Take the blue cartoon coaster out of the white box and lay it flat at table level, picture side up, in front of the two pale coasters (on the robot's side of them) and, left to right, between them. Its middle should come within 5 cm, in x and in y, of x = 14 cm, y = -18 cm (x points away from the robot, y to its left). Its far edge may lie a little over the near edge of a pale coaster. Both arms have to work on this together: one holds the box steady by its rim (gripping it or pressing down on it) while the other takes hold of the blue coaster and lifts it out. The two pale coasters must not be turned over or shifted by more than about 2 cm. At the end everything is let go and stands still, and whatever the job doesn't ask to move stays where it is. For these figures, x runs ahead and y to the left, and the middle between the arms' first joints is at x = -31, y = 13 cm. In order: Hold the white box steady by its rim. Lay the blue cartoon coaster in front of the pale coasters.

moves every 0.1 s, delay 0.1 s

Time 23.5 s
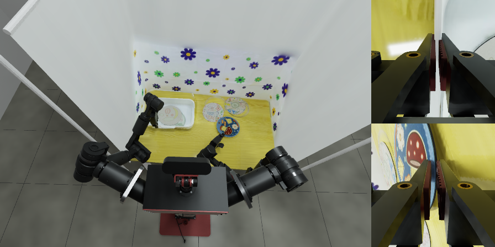C563 R569815389550558565464582455005e590781292 L448808403499600500504500600003e422769348

R500500500500501500514 L500500500500500500540
R500500500500500500514 L500500500500500500540
R500500500500500500513 L500500500500500500533
R500500500500500500505 L500500500500500500514
hold
hold
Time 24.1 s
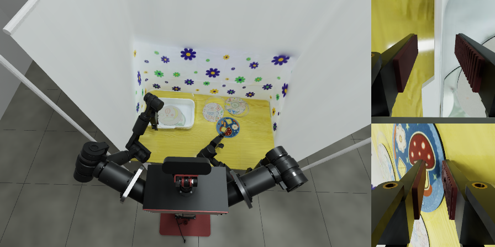C563 R569816389550558564464581454017e589781292 L448808403499600500504500600041e422769348

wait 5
R499500498
R497500497
R493494496
R489488495e497501517
R484476499e493501529
R481465505
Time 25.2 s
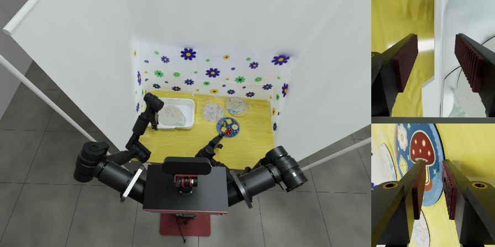C563 R566813387551559563463581454017e587780294 L448808403499600500504500600041e422769348

R484470505
R489480503e494498527
R495490502e501500523
R498495503
hold
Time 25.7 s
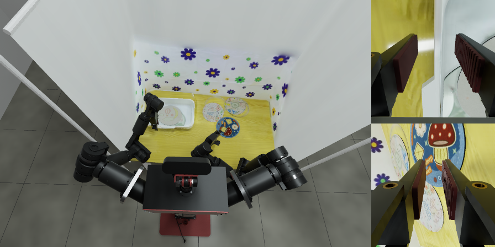C563 R561802389550558564463581455017e583779305 L448808403499600500504500600041e423767350

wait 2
L501485501e503493509
L500456501e510480524
L500448501e512476527
L501470502e507486515
L501492501
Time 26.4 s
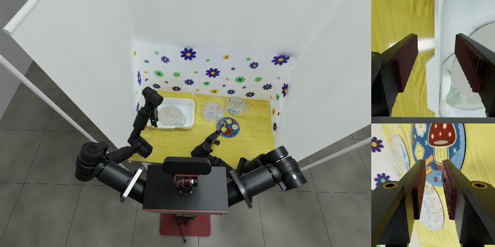C563 R561802389550558564463581454017e583779305 L449794403499600501505499600041e426763355

hold
hold
hold
hold
hold
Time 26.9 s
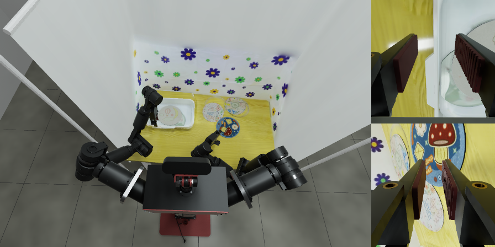C563 R560802389550558564463581454017e583779305 L449793403499600501505499600041e426762356

hold
hold
hold
hold
hold
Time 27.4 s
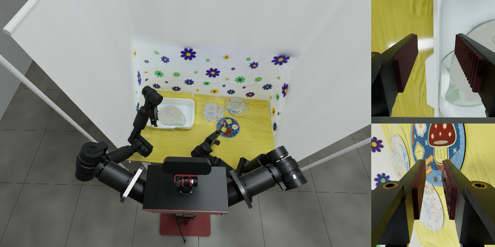C563 R560802389550558564463581454017e583779305 L449793403499600501505499600041e426762356

hold
hold
hold
hold
hold
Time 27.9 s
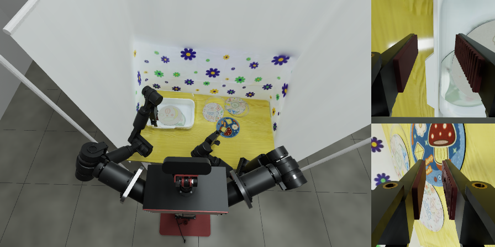C563 R560802389550558564463581454017e583779305 L449793403499600501505499600041e426762356

done
